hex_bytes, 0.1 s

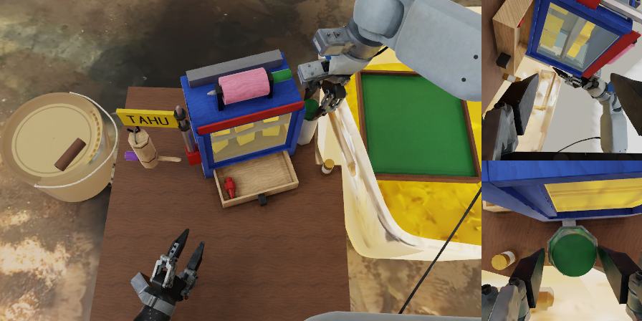R 158 827 488, -27 96 -8, -28 0 96, 51. L -94 839 192, 41 1 91, -38 -91 18, 64. Camera 969, 0 92 40, 100 0 0

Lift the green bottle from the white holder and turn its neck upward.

8058017F780A802805E8D8008008008008008005D1
